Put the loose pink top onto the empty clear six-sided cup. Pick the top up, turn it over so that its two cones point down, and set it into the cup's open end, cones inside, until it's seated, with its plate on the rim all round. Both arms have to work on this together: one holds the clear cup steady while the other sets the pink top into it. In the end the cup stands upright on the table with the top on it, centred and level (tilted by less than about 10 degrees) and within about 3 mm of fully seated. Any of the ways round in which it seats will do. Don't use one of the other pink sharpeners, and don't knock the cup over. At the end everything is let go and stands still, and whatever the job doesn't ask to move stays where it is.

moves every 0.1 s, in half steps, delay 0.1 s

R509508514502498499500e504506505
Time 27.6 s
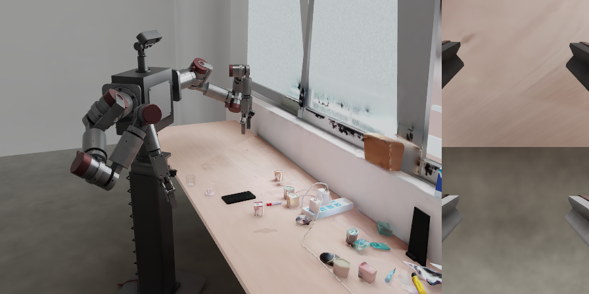C520 R457680588527595487531479407082e406635559 L538680809500600502464502407082e527633853

R536526551509492496500e513526517
R568550601518486491500e521550535
R588570649527480488500e527572556
R592580690530474484500e528588575
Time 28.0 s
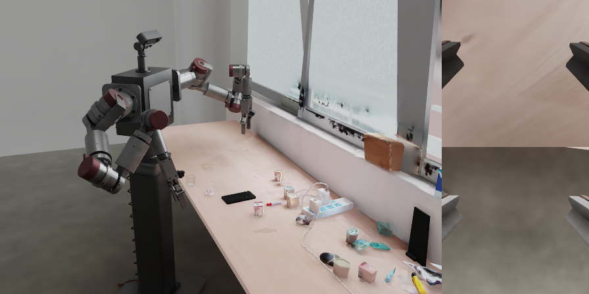C520 R467687601531595496536485408082e410642564 L538680809500600502464502407082e527633853

R585580722532472482500e526592593
R571566742531470480500e520590604
R553548749530470478500e512582611
R533526742528472477500e500570609
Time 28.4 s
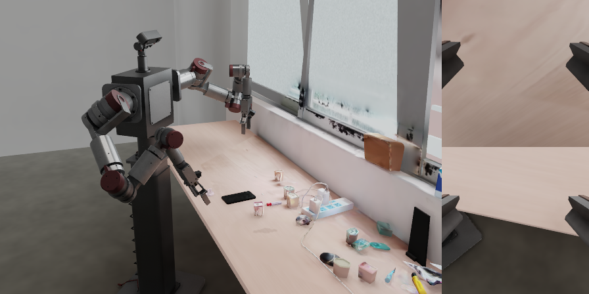C520 R485701645542588522552496415082e414659582 L538680809500600502464502407082e527633853

R512506715524474478500e493554596
R500492671520480480500e489538574
R496490604513488489500e489522545
R495494543505494496500e496508518
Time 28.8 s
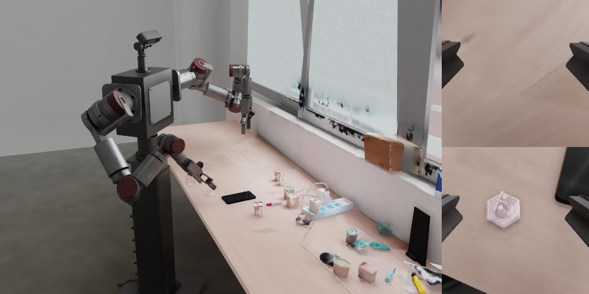C520 R488703684549576542565499424082e414669599 L538680809500600502464502407082e527633853

R498496511
hold
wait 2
R505518502e487502494
R511560502e471506490
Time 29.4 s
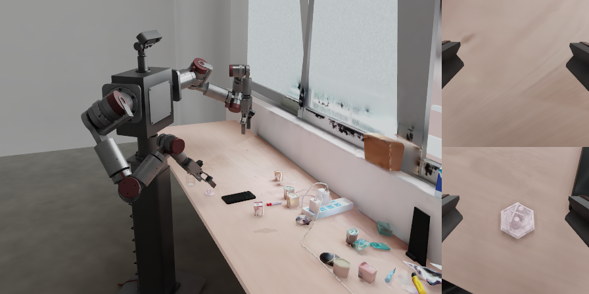C520 R488703687550575544566500425082e413670601 L538680809500600502464502407082e527633853

R510574498500498500500e465506487
R502542495e480502492
R499510498
hold
